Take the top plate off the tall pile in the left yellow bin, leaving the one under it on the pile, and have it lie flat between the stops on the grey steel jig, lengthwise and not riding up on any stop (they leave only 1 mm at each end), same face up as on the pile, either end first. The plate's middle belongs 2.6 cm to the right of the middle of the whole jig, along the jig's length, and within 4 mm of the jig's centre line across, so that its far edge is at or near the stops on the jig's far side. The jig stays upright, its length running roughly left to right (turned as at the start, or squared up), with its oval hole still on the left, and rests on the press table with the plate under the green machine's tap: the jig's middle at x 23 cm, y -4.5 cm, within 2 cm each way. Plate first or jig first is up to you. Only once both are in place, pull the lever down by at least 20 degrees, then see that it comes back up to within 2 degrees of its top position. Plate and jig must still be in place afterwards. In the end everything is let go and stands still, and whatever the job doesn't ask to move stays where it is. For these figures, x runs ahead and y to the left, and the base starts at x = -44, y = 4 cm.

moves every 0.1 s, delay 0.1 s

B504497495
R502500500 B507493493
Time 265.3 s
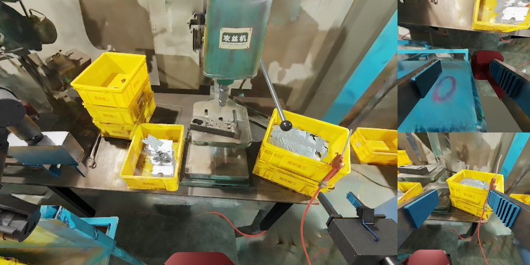C548 R596630308499534594600501500074e591597171 L401631325500600501600500502075e386602286 E500548

R502499500 B510490490
B512488490
B513487489
B513487489
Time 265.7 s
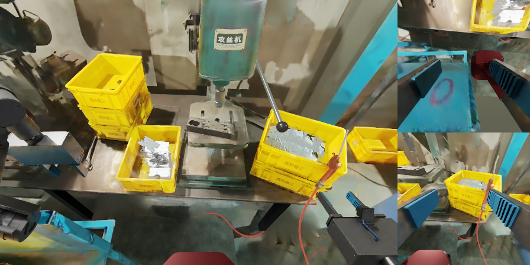C548 R597631306500533594600501499074e591598170 L403632325500600501600500501075e387603287 E500548

B513487489
B513487489
B513487489
B513487488
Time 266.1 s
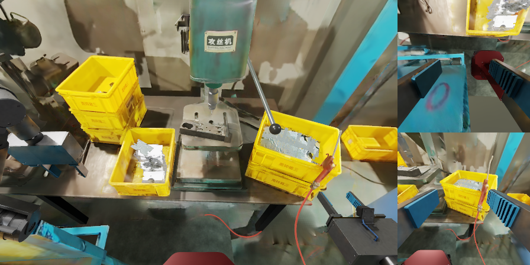C549 R596630306498533594600501501074e593598169 L401632321500600501600500503075e386602282 E500548

B513487489
B513487489
B513488489
B514488489
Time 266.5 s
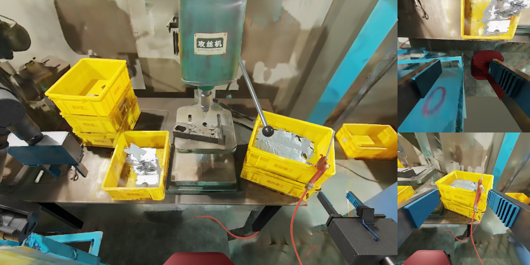C549 R601629308499533594600501500074e596597171 L406631326500600501600500502075e391602287 E500548

B514488489
B513487489
B513487489
B513487489
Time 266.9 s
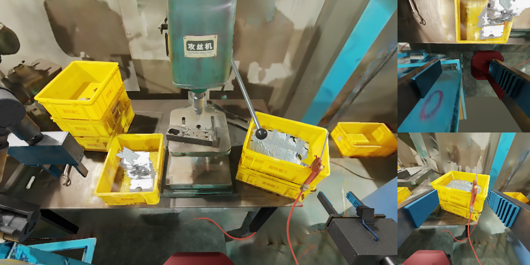C548 R598630308498533594600501501074e594598172 L403631324500600501600500503075e387602285 E500548

B513487488
B513487489
B513487489
B513487489
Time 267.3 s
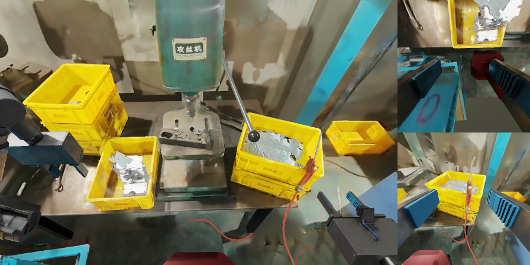C548 R597629306499533594600501500074e592597170 L402630324500600501600500502075e386601285 E500548

B513487489
B513488489
B513488489
B513488489
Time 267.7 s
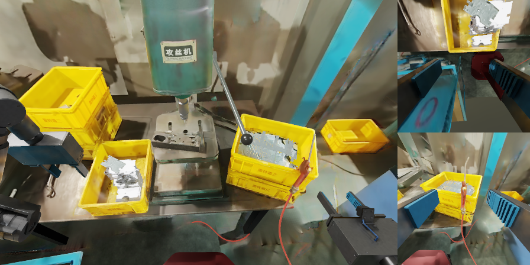C548 R598629307499533594600501501074e594597171 L403631324500600501600500503075e388602285 E500548

B513487488
B513487488
B514487489
B514487489
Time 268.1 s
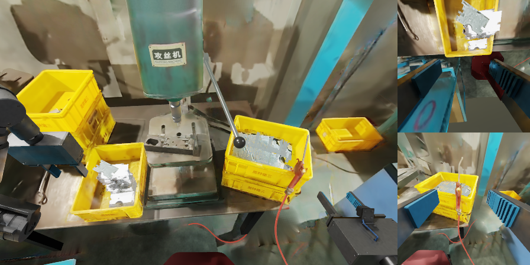C549 R596630304499533594600501501074e591598168 L401631321500600501600500502075e385602282 E500548

B513487489
B513487489
B513488489
B513488489
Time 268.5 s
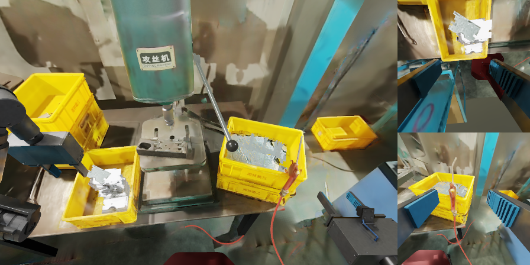C548 R597629311498533594600501501074e593597175 L401631327500600501600500503075e386602288 E500548

B513488489
B513487488
B513487489
B513487489
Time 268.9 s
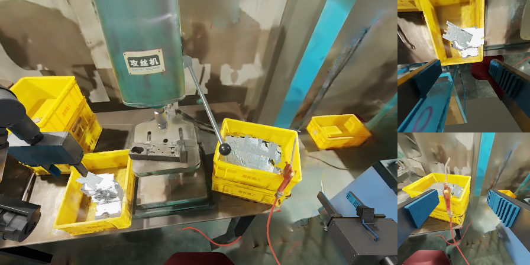C548 R596635308498533594600501501074e593603172 L401637324500600501600500503075e386608284 E500548

B513487489
B513488489
B514488489
B514488488
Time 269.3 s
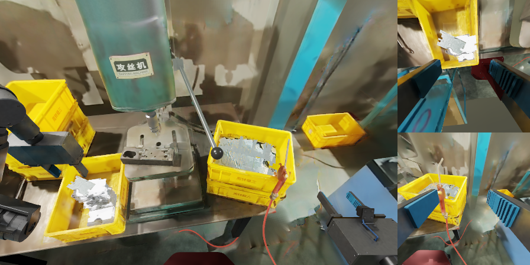C549 R600628309499533594600501500074e595596172 L405630326500600501600500502075e389601287 E500548

B514487489
B513487489
B513487489
B513487489
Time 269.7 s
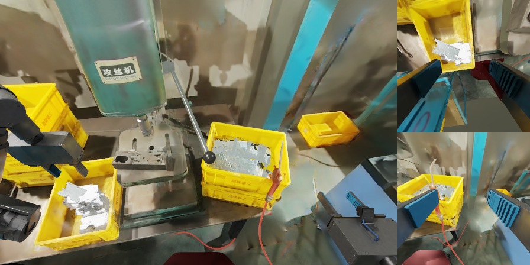C548 R597630306498533594600501502074e594598170 L402632322500600501600500503075e387603282 E500548

B510491492
B506495495
hold
hold
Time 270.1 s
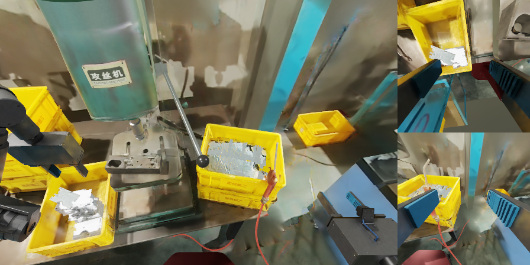C549 R597630305500533594600501499074e591598169 L402631324500600501600500501075e387602286 E500548

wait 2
Le500500500
L500500501500501499500e501500500
L500500502500503499500e501499501
L500499504500504498500e501499501
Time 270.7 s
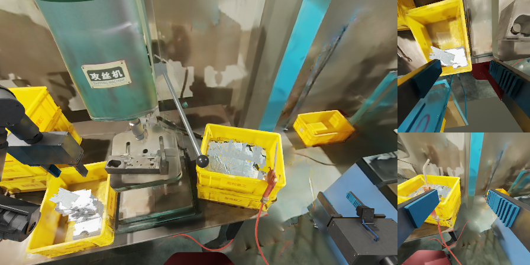C549 R597630305500533594600501499074e591598169 L402631325501600501600499500075e387602286 E500548

L499499505500505497500e502499502
L499499506500506497500e503499502
L499500506500507496500e504499502
L500500507500508495500e504499502
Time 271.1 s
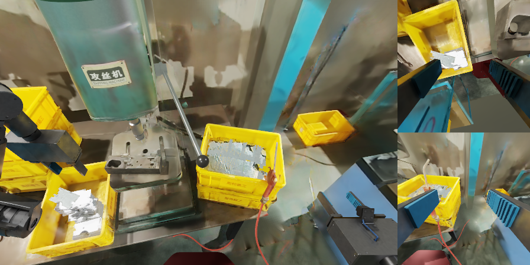C549 R597630305500533594600501499074e591598169 L401631327504600500599496491075e387602286 E500548

L500499507500509495500e504498503
L500499508501510494500e504498503
L500500508502511494500e505499502
L500500508502512493500e505498503
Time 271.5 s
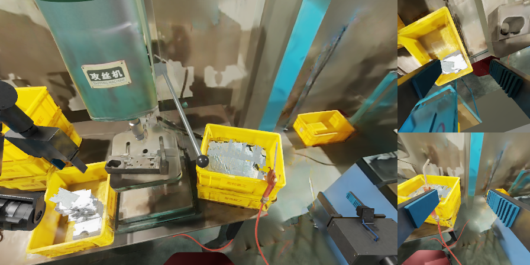C549 R597630305500533594600501499074e591598169 L401631330512599500596488476075e389601287 E500548

L501501508502512492500e506497503
L502501508502513492500e506498503
L503501507503514492500e506497504
L503501507504514491500e507498503
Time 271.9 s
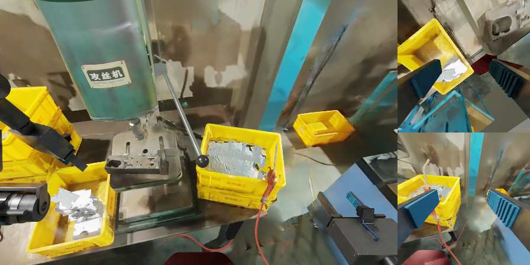C549 R597630305500533594600501499074e591598169 L402631333524597499587478456075e391600289 E500548

L504502507505514491500e507497503
L505502507505514491500e507498503
L506502506506514490500e507497504
L507502505507514490500e507497503
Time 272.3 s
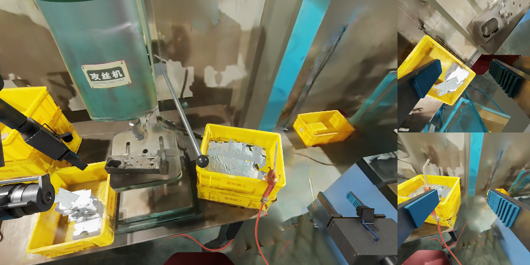C549 R597630305500533594600501499074e591598169 L404632336537593499571471436075e394599290 E500548

L509503505507515490500e507497503
L510503505508515489500e507496504
L510502505508514489500e507496504
L511502504509513490500e507496503
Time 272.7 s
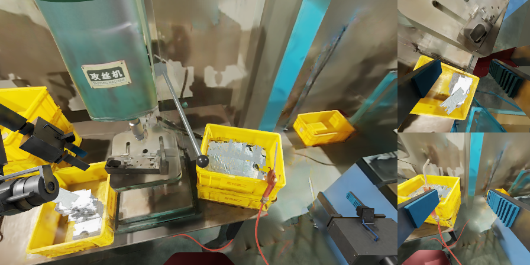C549 R597630305500533594600501499074e591598169 L408634338551586499549470418075e397598291 E500548

L513502504510513490500e508498503
L513502503509512490500e507497503
L513501503509512491500e506497503
L514501503510511491500e506497503
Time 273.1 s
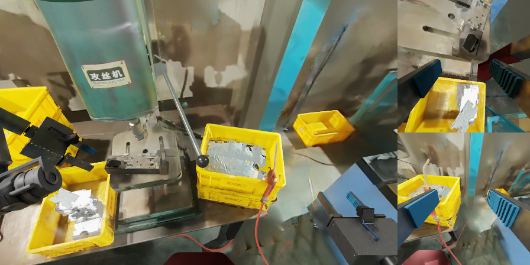C549 R597630305500533594600501499074e591598169 L413634339563578499527477407075e400596293 E500548

L514500502510510491500e507497502
L513500502509509492500e506497502
L512500502508508493500e505497502
L511500501508507494500e505498502
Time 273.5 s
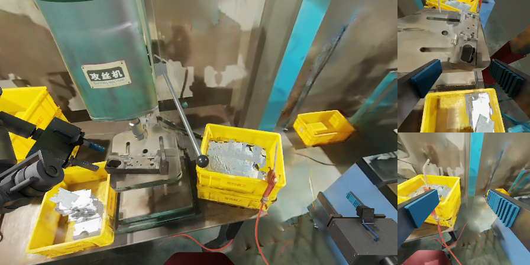C549 R597630305500533594600501499074e591598169 L418635340572570499510488401075e403595294 E500548

L510499501507506494500e504498501
L509499501506505495500e503498501
L507499501505504496500e503498501
L506500501504503497500e502499501
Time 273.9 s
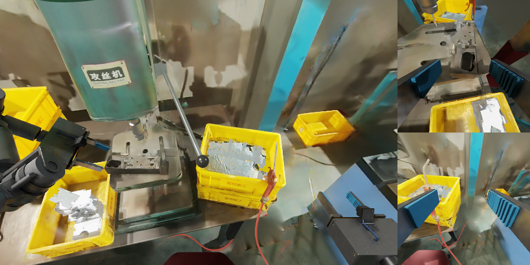C549 R597630305500533594600501499074e591598169 L422634341577564499501498400075e404595294 E500548

L503500500502502498500e501499500
Le500499500
hold
hold
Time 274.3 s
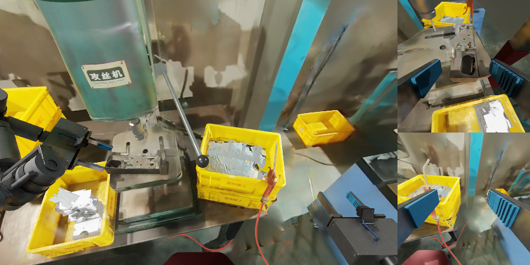C549 R597630305500533594600501499074e591598169 L424634341578562499498500400075e405594294 E500548

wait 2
L503505501
L507510501
L507512500
L507512499
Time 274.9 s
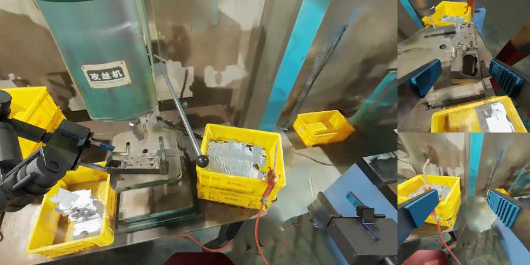C549 R597630305500533594600501499074e591598169 L425637341579562499499500400075e406595294 E500548

L507512500
L507512500
L506509500
L503504500500500500469
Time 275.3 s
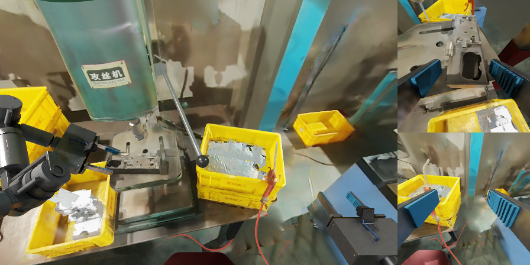C549 R597630305500533594600501499074e591598169 L428642341579562499499500400075e407597292 E500548

L500501500500500500469
L500501499500500500490
L500500500500500500490
L500500500500500500490
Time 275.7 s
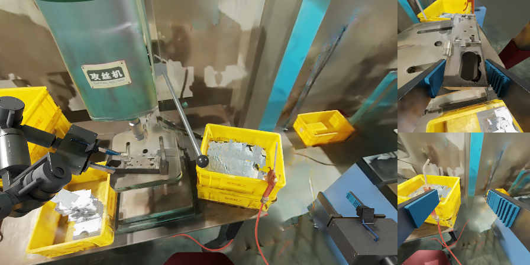C549 R597630305500533594600501499074e591598169 L429642341579562499499500400055e408598292 E500548

L499500507500496500490
L499500513500493500490
L499501514500491501490
L499501515500491500490
L500500511500494500490
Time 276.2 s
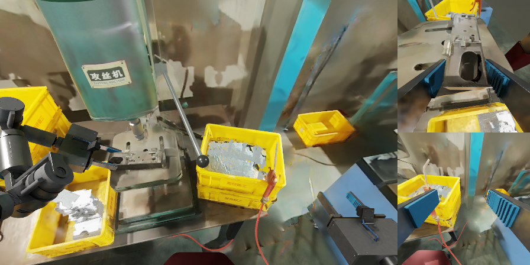C549 R597630305500533594600501499074e591598169 L429642345578562505507500400055e409598292 E500548

L500500500500500500490 B500500500
L500500500500500500490
L500500502
L501500496
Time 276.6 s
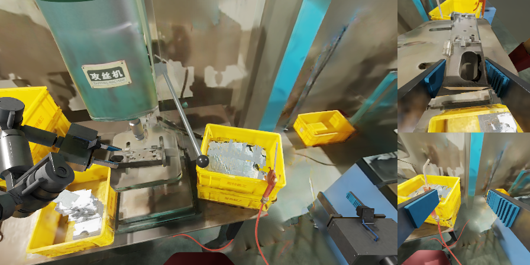C549 R597630305500533594600501499074e591598169 L429642346578562508510500400055e410598292 E500548

hold
hold
hold
L500499501500499500490
L499498503
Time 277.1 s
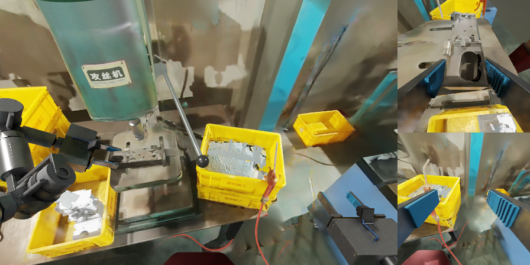C549 R597630305500533594600501499074e591598169 L429642346578562508511500401055e410599291 E500548

L499498505500497500490
L500499507500496500490
L500500507500496500490
L499499504
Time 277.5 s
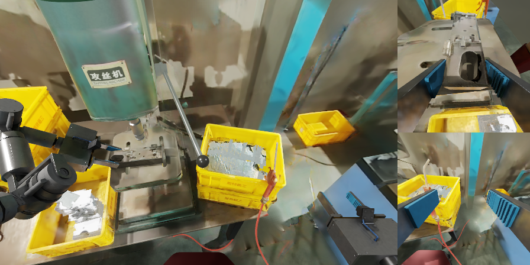C549 R597630305500533594600501499074e591598169 L429642347578562510513500401055e411599291 E500548

L499500503
L500500505500498500490
L500500505500497500490
L500500504500497500490
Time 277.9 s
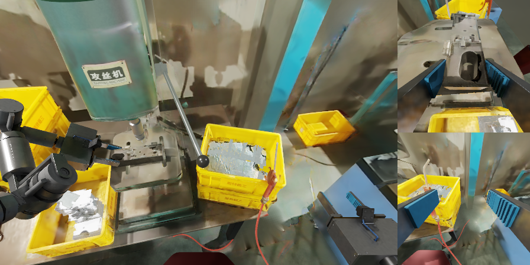C549 R597630305500533594600501499074e591598169 L429643348577562512516500401055e412599291 E500548

L499499504
L499499504500498500490
L500500504
L500500504500498500490
